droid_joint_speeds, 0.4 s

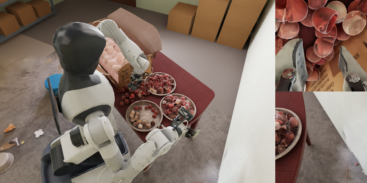R joints -80 -58 120 -130 -35 -7 77, 458 -344 288, 93 25 -27, 26 -97 -3, 126. L joints 143 73 -117 -102 59 -52 7, 366 223 68, -13 17 -98, -66 72 21, 37. Camera 3 -717 1123, 25 61 -75, 93 -38 0

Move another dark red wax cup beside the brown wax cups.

[0.00, 0.00, 0.00, 0.00, 0.00, 0.00, 0.00, 0.00, 0.09, 0.18, 0.23, 0.05, -0.02, 0.28, 0.08, 0.71]
